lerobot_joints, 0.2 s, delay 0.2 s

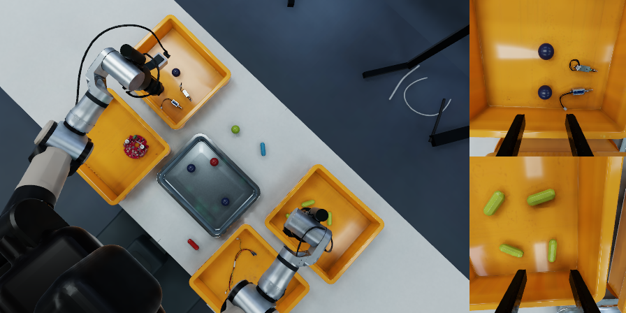R joints -57 -32 8 -61 -29 92 14, 439 -308 89, 0 -8 -100, -100 7 0, 55. L joints -45 41 8 -69 35 87 91, 432 409 106, 17 0 -98, 1 -100 0, 51. Camera 410 -26 1190, 4 4 -100, 70 -72 0
{"right_j1.pos": -56.7, "right_j2.pos": -32.2, "right_j3.pos": 8.0, "right_j4.pos": -60.7, "right_j5.pos": -29.2, "right_j6.pos": 92.0, "right_j7.pos": 14.0, "right_grip.pos": 99, "left_j1.pos": -44.7, "left_j2.pos": 41.2, "left_j3.pos": 7.8, "left_j4.pos": -68.5, "left_j5.pos": 35.2, "left_j6.pos": 87.3, "left_j7.pos": 91.5, "left_grip.pos": 93}

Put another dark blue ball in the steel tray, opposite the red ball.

{"right_j1.pos": -56.7, "right_j2.pos": -32.2, "right_j3.pos": 8.0, "right_j4.pos": -60.7, "right_j5.pos": -29.2, "right_j6.pos": 92.0, "right_j7.pos": 14.0, "right_grip.pos": 100, "left_j1.pos": -45.3, "left_j2.pos": 40.0, "left_j3.pos": 7.0, "left_j4.pos": -63.4, "left_j5.pos": 34.4, "left_j6.pos": 82.8, "left_j7.pos": 93.2, "left_grip.pos": 94}
